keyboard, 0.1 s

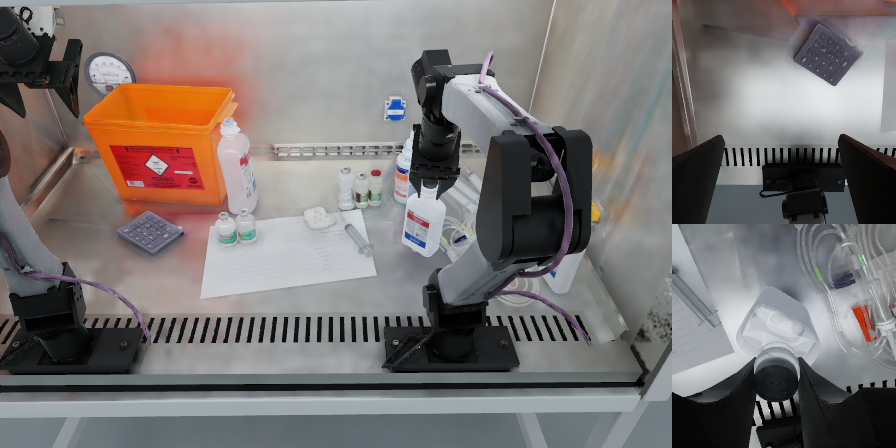R 164 510 700, 9 88 47, 98 1 -20, 28. L -487 367 743, -1 89 46, 100 1 0, 87. Camera 681, 0 64 76, 100 1 0

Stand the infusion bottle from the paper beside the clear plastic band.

R> f2 x28
